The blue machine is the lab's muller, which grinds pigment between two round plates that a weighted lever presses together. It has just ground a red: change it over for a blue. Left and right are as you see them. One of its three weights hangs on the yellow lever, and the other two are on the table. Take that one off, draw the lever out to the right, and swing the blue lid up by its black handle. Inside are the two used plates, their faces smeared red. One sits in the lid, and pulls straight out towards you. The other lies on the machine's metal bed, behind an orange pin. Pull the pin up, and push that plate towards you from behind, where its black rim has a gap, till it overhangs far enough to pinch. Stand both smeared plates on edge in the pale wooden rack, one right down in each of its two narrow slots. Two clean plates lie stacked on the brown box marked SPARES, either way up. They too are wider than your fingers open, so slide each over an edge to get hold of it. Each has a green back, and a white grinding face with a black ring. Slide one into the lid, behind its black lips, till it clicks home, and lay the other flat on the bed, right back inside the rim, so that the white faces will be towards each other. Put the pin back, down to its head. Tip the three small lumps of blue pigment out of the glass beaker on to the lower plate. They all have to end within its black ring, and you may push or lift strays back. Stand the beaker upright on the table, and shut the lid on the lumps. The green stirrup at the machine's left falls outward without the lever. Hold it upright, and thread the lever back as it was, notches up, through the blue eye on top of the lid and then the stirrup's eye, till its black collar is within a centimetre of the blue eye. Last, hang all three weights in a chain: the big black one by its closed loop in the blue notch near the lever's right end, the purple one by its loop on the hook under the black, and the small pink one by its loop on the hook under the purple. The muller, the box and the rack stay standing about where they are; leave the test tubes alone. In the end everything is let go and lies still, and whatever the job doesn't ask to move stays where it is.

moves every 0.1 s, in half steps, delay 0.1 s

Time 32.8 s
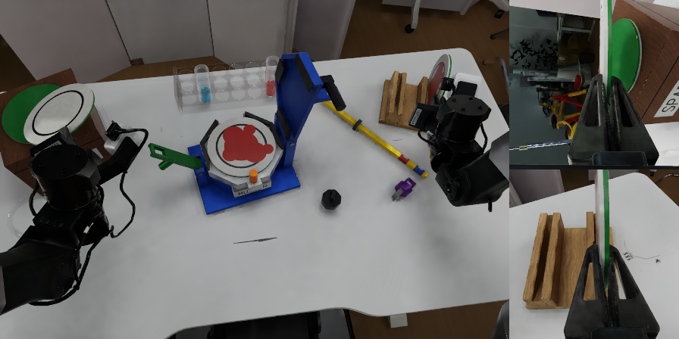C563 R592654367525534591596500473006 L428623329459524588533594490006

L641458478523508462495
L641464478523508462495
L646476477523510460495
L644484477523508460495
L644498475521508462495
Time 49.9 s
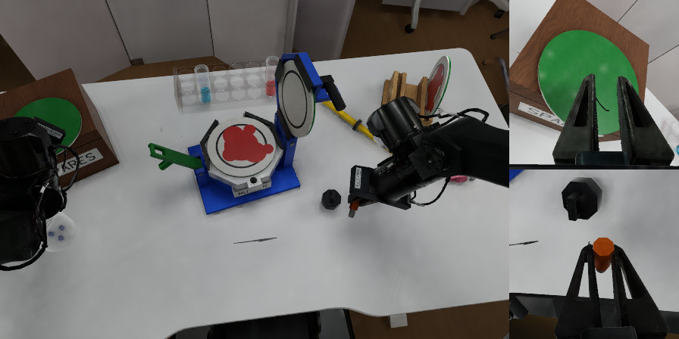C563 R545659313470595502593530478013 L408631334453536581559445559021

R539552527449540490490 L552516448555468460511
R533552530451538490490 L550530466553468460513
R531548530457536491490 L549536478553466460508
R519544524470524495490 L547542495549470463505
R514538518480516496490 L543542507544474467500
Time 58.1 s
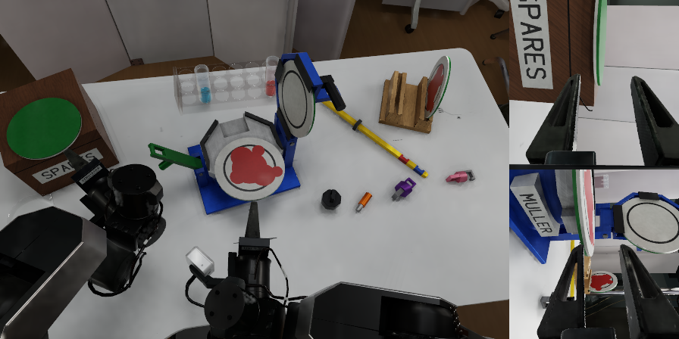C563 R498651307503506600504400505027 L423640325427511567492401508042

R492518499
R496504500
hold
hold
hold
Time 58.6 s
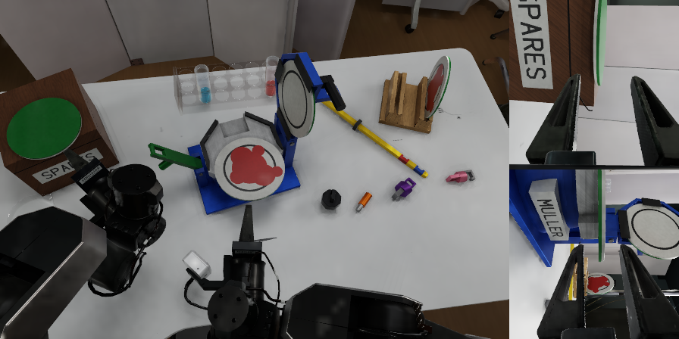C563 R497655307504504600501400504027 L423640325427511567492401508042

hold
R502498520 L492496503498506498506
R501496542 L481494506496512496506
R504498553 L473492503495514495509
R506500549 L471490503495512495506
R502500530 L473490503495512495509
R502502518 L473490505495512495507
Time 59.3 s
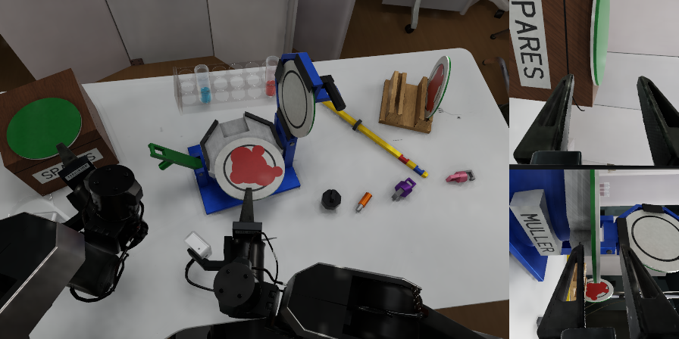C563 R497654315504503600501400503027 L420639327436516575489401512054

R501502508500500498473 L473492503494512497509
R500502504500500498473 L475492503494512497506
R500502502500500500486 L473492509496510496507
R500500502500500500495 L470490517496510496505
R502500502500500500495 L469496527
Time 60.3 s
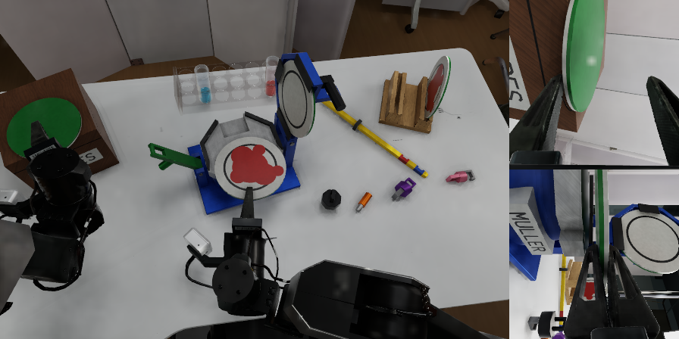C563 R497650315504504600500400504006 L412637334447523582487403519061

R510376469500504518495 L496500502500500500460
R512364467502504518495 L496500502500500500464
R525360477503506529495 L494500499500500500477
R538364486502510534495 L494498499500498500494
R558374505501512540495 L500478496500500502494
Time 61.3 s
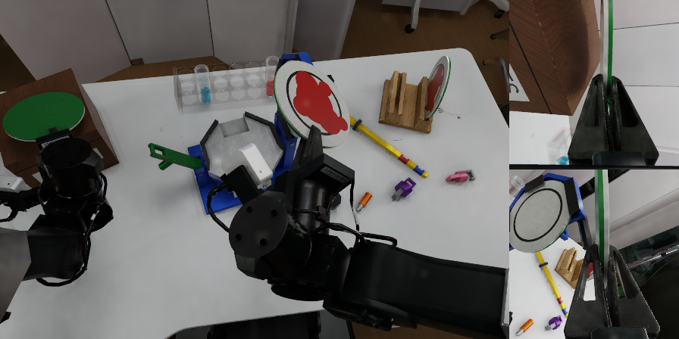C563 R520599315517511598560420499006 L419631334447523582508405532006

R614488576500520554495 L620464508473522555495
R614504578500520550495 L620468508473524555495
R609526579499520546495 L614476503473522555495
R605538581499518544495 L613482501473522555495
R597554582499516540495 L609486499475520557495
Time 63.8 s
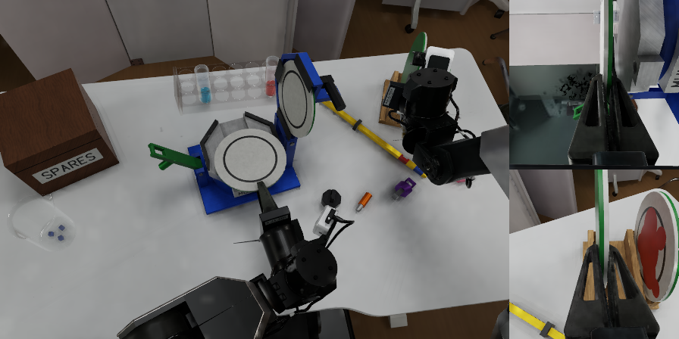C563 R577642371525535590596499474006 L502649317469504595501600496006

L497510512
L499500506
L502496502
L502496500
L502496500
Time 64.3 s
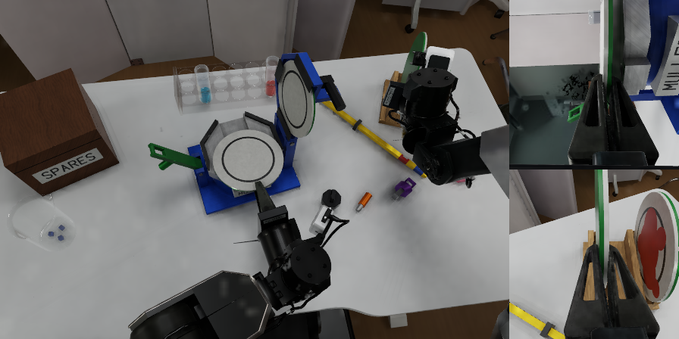C563 R577642371525535590596499474006 L501652318469504595500600496006

hold
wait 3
R500508498 L503504492
R502518496 L504510484
R503526494 L502516482
R503532494494500497495 L502518480
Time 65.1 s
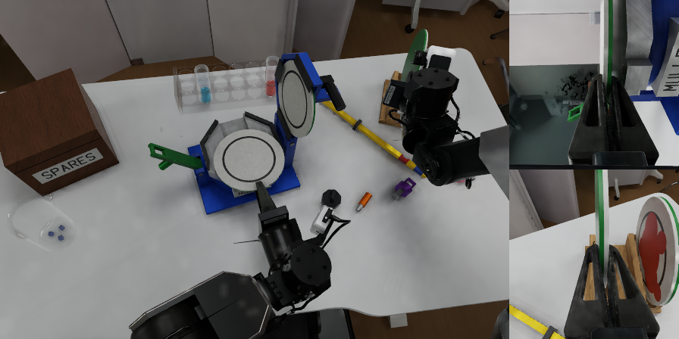C563 R577642371525532591596501474006 L501651318469503595501600497006

R498532496494500497495 L500514486498500502514
R495528495 L499510492498500502510
R493524495 L498506496498500502521
R491524495 L498504496500500500514
R496536498 L500504496500500502527
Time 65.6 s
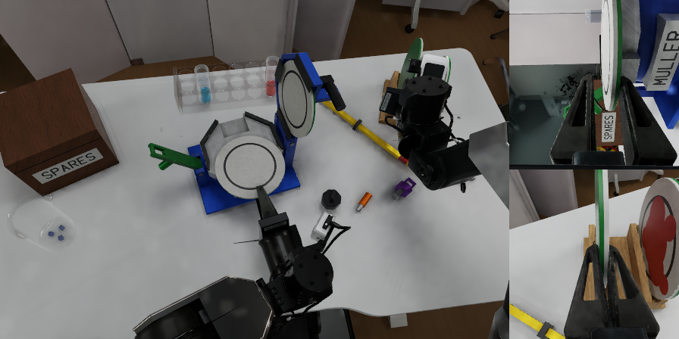C563 R576647371525534591596500474006 L501653316469504595502600497025

R502548500 L500510496500500502520
R504542498 L500510496500500502530
R500534496 L500510498498500502521
R500516496 L500508500494500499518
R500510496 L500502502490500497509
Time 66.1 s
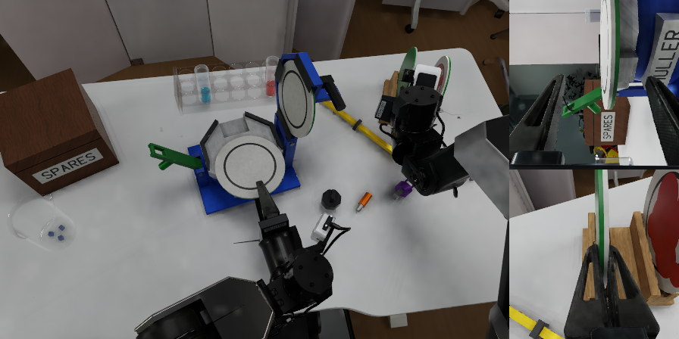C563 R576653371525534591596500474006 L501655315469505595502600496069

R500508496 L502494502488500497500
R500508496 L502492500487500494500
R500508496 L502498500481500494500
R500508496 L502500500476500495500
R500508496 L502498500475500493500
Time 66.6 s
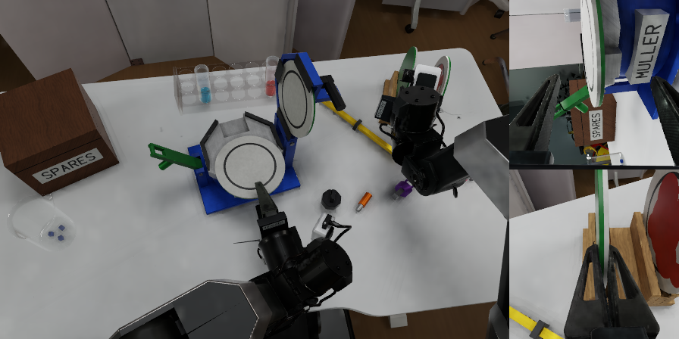C563 R576653371525534591596500474006 L502656314470519593506598482075

R500508496 L502498502471500491500
R500506498 L502502502461500487500
L502502500455498485500
L500502502457498487500
L500504502459498487500
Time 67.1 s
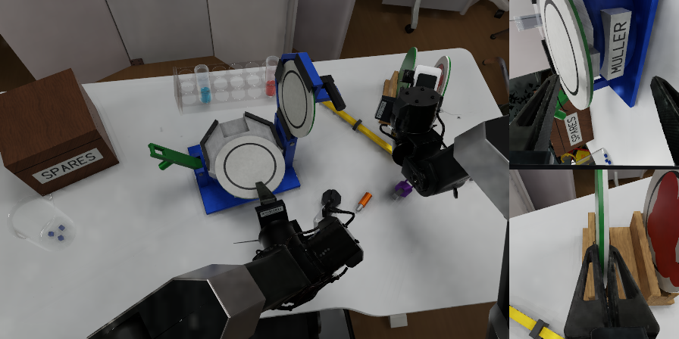C563 R576653371525534591596500474006 L503658313474552581516585450075

L498516504475498493500
L495526505492498497500
L498530502
L496526500
L491510523
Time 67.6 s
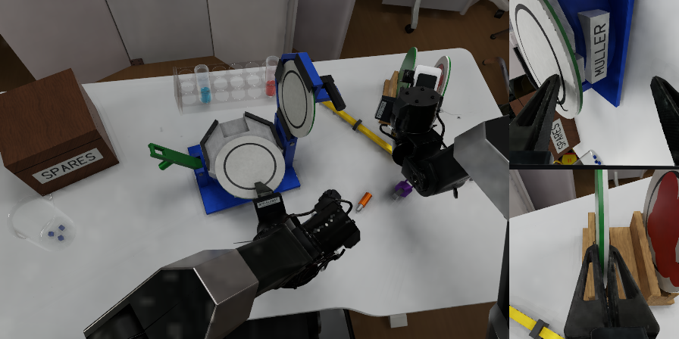C563 R576653371525534591596500474006 L503661313477564573520577439075

L485506545
L477508558
L475508559
L478508554
L480508552
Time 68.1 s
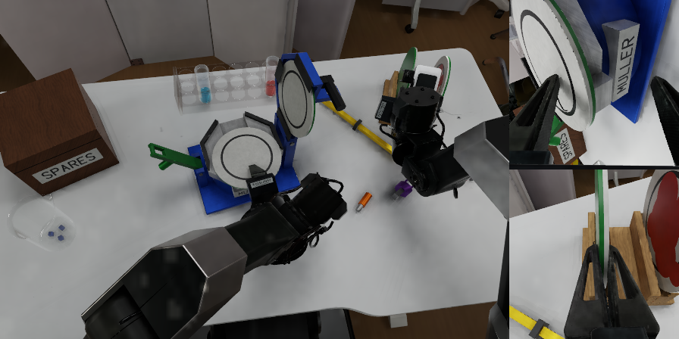C563 R576653371525534591596500474006 L500661323477565573520576439075

L486508535
L489508521
L500486496
L506466481
L508468483
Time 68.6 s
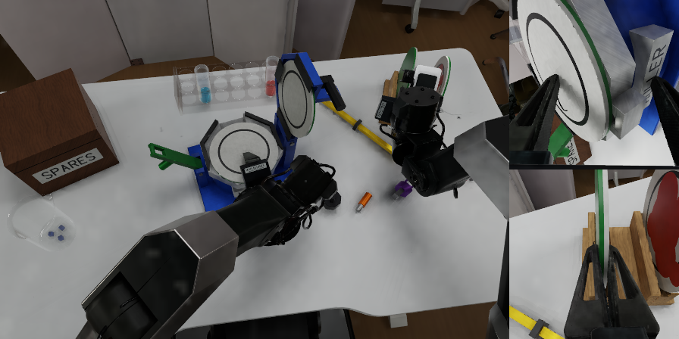C563 R576653371525534591596500474006 L497660328476565572520576438075

L511476491
L502492498
L500500500
hold
hold
R500500500502500500517 L502516484
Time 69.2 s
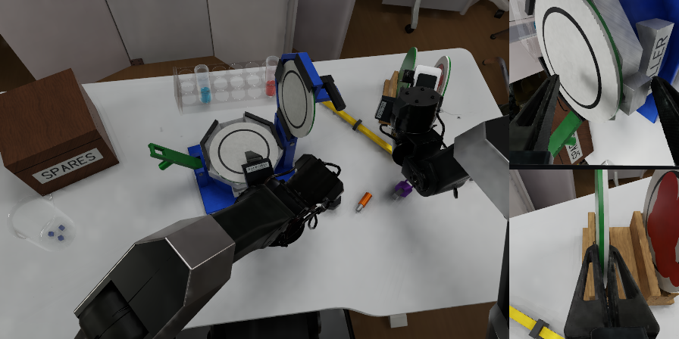C563 R576653371525534591596500474006 L499656326477565572520576438075

R500500500502500500517 L506528466502500500500
R500502500500500500512 L505536470
L504536484
R491488475502500502507 L500526498
R482476450502500502507 L498518500
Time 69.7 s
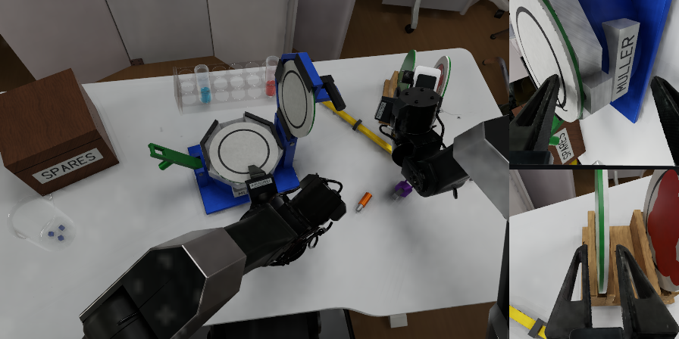C563 R576654370525534590596500473022 L500661322477564573520577439075

R477470443491502507507 L490514515
R476468449482504512500 L484514532
R481474457474506513500 L481514538
R480476463472508517500 L480514536
R480478463470508519500 L485512522
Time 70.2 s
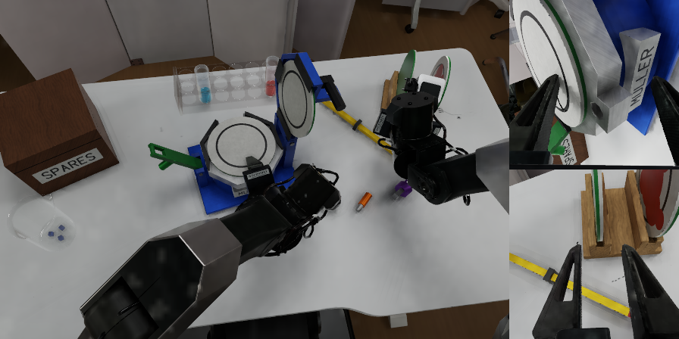C563 R572651357525551582595503469030 L499661327478563574521578440076

R476482463466508518500 L490512515
R475488459461510520506 L496492496
R473494457459510521506 L502470480
R472504448453512525506 L502472482
R473512442446514528500 L509478491
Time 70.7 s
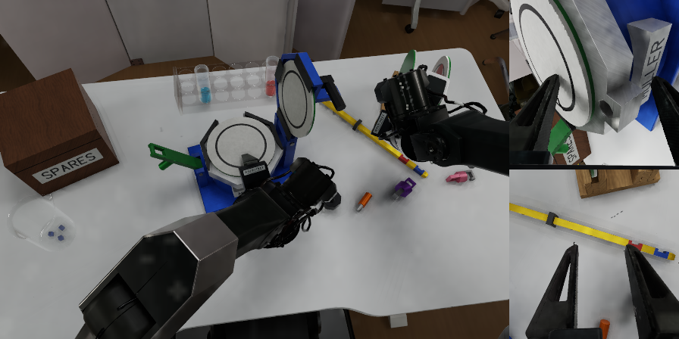C563 R567651345520581556590508457036 L497660327476565572520576438076

R469528436440516529500 L504490498
R468538432436518531500
R473546436440516529500
R478548445447514526500
R485540460462512518500
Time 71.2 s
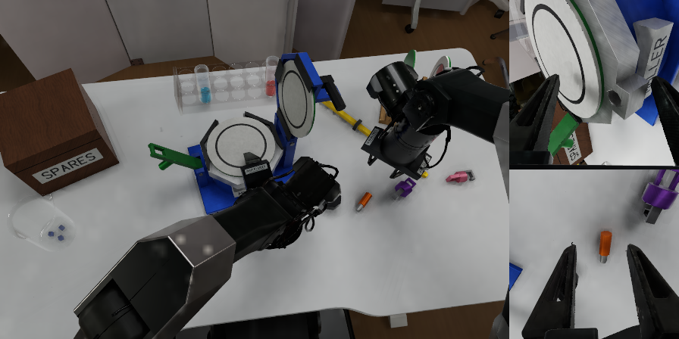C563 R559660327498600505582504442039 L498658326477564573520576439076

R489532475473508511500
R494518485485504506500
R498508496494504503500
hold
hold
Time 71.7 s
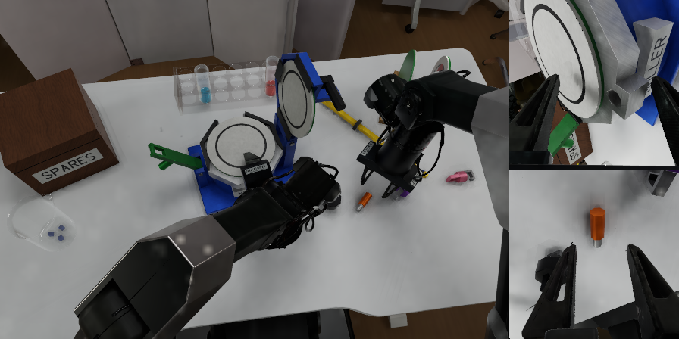C563 R557666322490599487578500438039 L498658326477564573520576439076

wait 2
R495526495 L510502463
R491554489498498500500 L521504428
R492566481496496500491 L496490411498504498500
R492564479494496499491 L461476419499506492500
R496540485496498498495 L408458441500500484500
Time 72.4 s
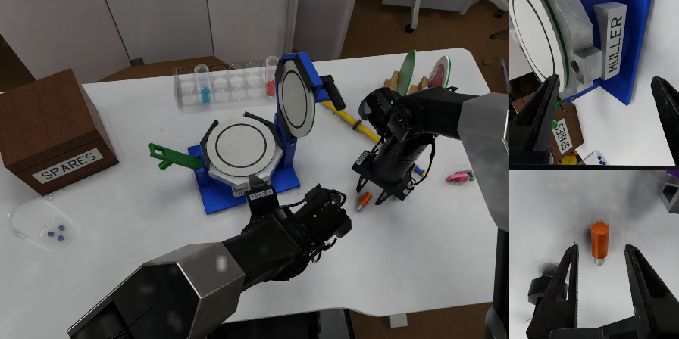C563 R556674321490599487578500438033 L498658313478565573521576438076

R497520492 L385452454500498480500
R498508496500498500469 L364456462501498476500
R498504498500498500469 L362464462501498472500
R500502496498500500484 L360470461502496470506
R500502496500500500488 L360474461502496468506
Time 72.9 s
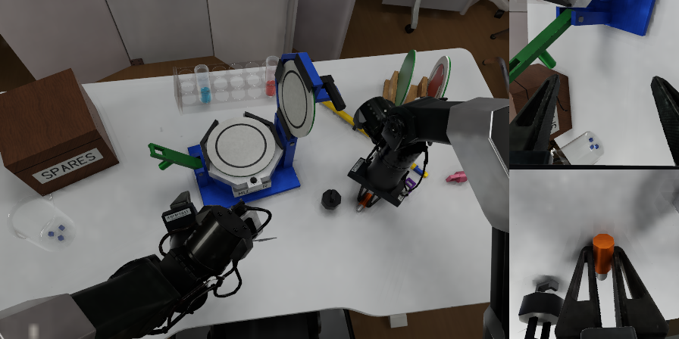C563 R555678320489598486578500438013 L472648303493569573535570437077

R504470504506498499488 L361478466502496466506
R505436509512496497488 L365482468504494464500
R513418512535488492490 L378488474504492468500
R519418512558480487490 L388492477501492472500
R508426497560478483490 L400494480501492474500
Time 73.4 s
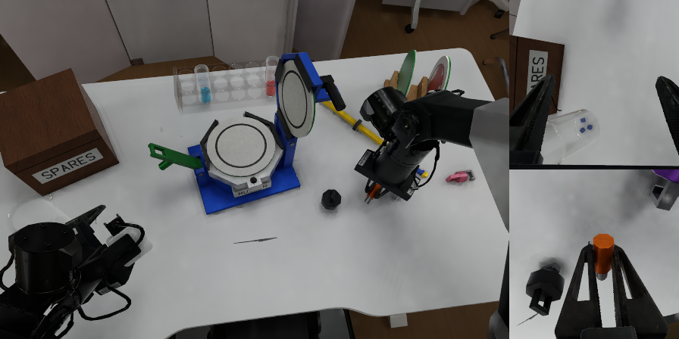C563 R557668322495600501582505443013 L443644295516567573553557436083

R495434493558478483490 L401498482501490474500
R470442496560476483490 L405502483499492474505
R456448495558476483490 L403504485499492472505
R434454492558474483490 L397508486498492468506
R420460495558474483490 L389512485498490464500
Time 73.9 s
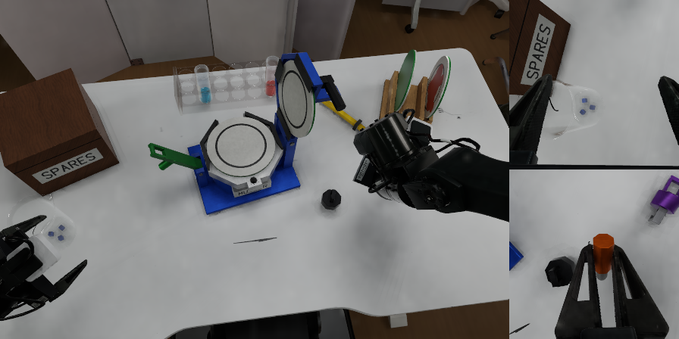C563 R553653323507585552592514464013 L423642290533560573564543436089

R398470494556474482490 L379520486497490455500
R384478494556474482490 L375526485496492449500
R370490493552476482490 L392544495494492445500
R366494492548478484490 L411558506494494445500
R366500494542480487490 L458564513495498457500
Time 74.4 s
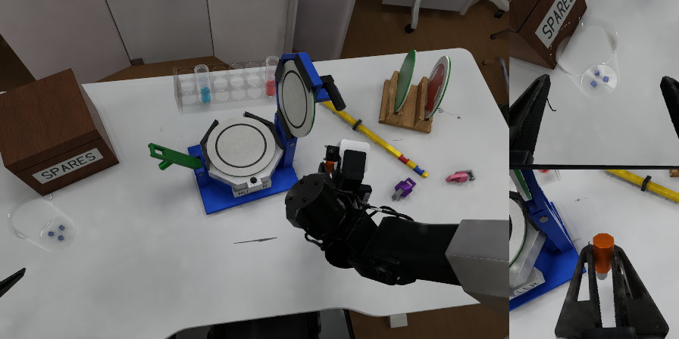C563 R528644323504547588599509490013 L398648288552543574576516437091

R369500497539482491490 L492562519496498469500
R389502499533486492490 L509536511498500484500
R410506497525490495490 L509518505499500492500
R442508497516494498490 L504504502
R466510498510496501490
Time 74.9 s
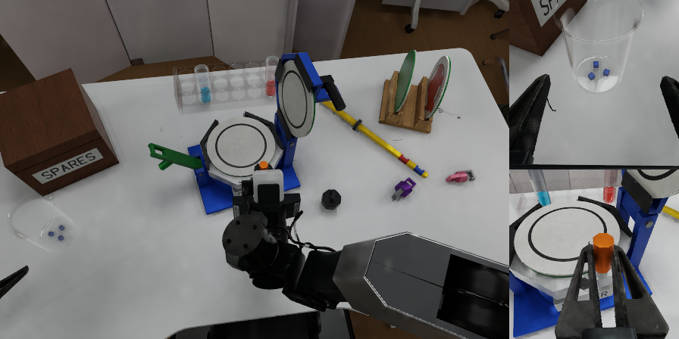C563 R502645323496520598600499504013 L395657291559534574578499438091

R488510499
R496508500
R498504498
hold
hold
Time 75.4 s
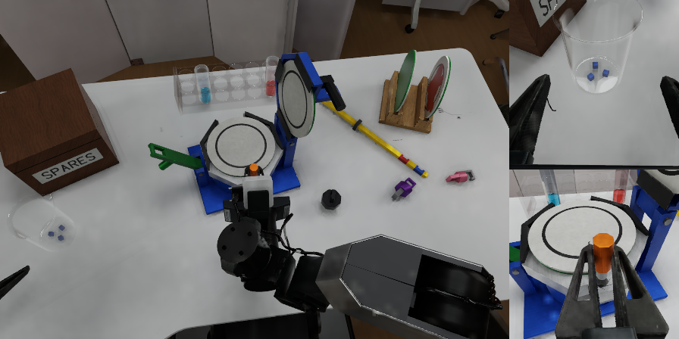C563 R499646323495517598600500505013 L396657291559534574578499438091

hold
hold
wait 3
R502506502
R506510503498502498490
R506514503
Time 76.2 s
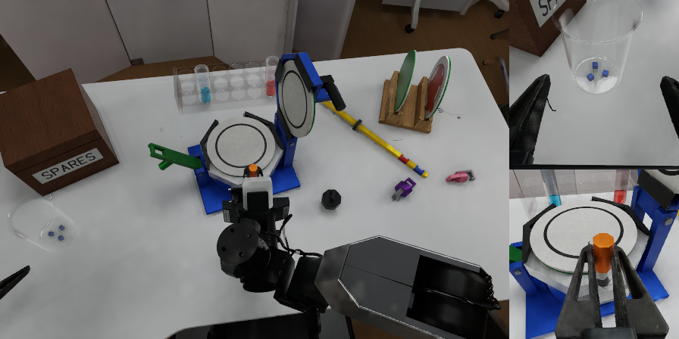C563 R498646323495517598600501505013 L396657291559534574578499438091

R506514503
R504516502
R504518502
R502518502
R500518500
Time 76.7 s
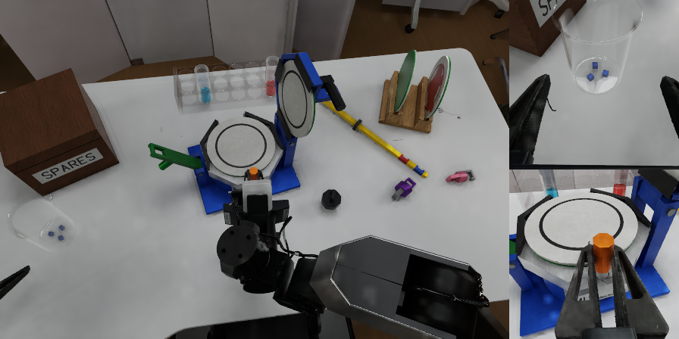C563 R499649323495517598600500505013 L396657291559534574578499438091

R498520500
R498524500
R498522500
R498516498
R498508498
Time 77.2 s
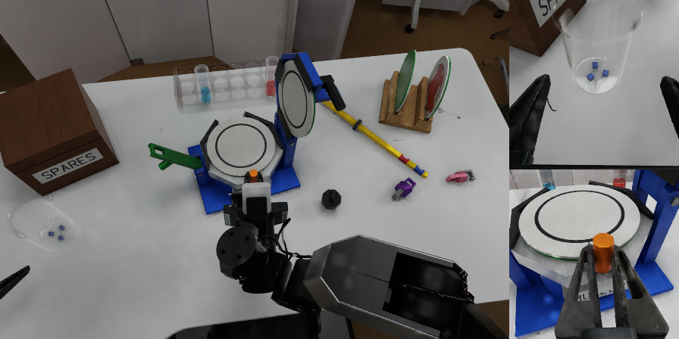C563 R499652323496517598600500504013 L396657291559534574578499438091

R498504498
R498504498
R498504498
R498504498
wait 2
R500502500500498500518 L505504509
R500502500500498500518 L510506519
R500502500500498500513 L513506524
L513506524
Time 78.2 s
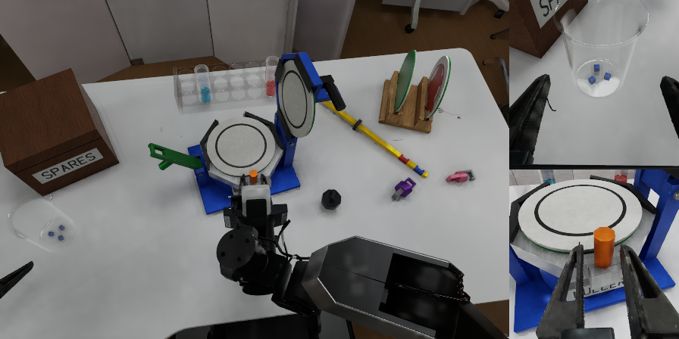C563 R498654323495517598600500505028 L397658293558534574579498438091

R503490474500500502505 L515506524
R506486446500500502505 L517508524
R523460458492480497506 L518508522
R542440487485462492500 L518510520
R589446529483462494500 L520512520
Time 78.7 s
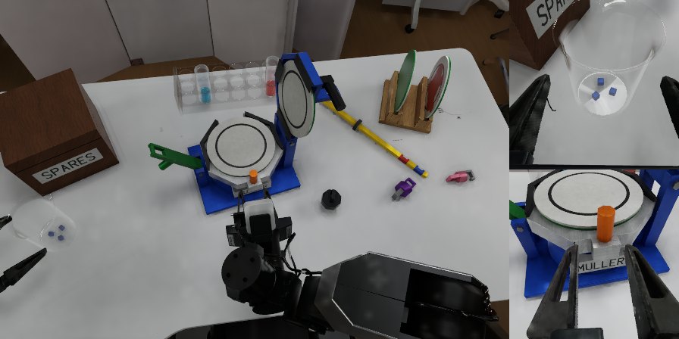C563 R500651315485523596599497517036 L400660300559534574579498438091

R613468550482462496500 L520514518
R632504560485470494500 L520514518
R633520564487476494500 L520514520
R627536563487480494500 L518514518
R627542565489484495500 L516512514
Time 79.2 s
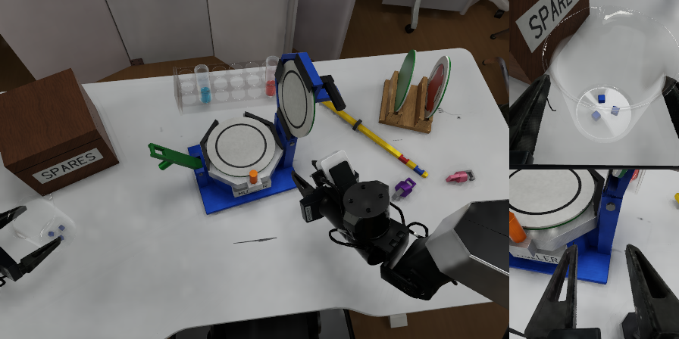C563 R524649326454538580586497551037 L404662305559533574578499438091

R623544567491486495500 L511510509
R621550569489488495500 L507508507
R619552568490490497500 L502506502498500502466
R617550570492490497500 L500504500498500502466
R611552565492492497500 L498502500500500502480
